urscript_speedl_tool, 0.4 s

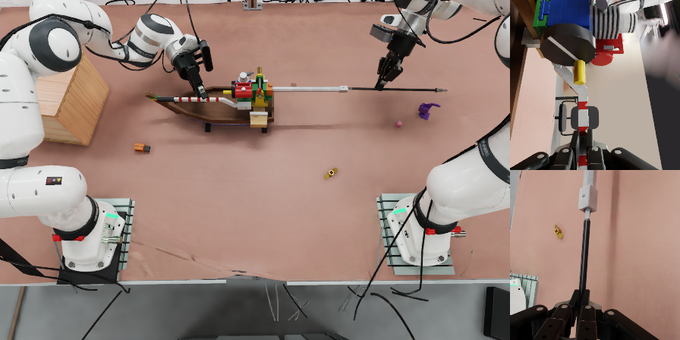R 419 861 649, -28 79 -55, -2 57 82, 8. L -167 849 599, 48 -1 -88, 1 -100 2, 12. Camera 1027, 0 93 37, 100 0 0

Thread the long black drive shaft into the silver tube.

speedl(in_tool([0.018, -0.002, 0.003, 0.00, -0.02, 0.00]), a=5) # right
rq_move(255) # right
speedl(in_tool([0.000, 0.002, 0.000, 0.00, 0.00, 0.00]), a=5) # left
rq_move(255) # left
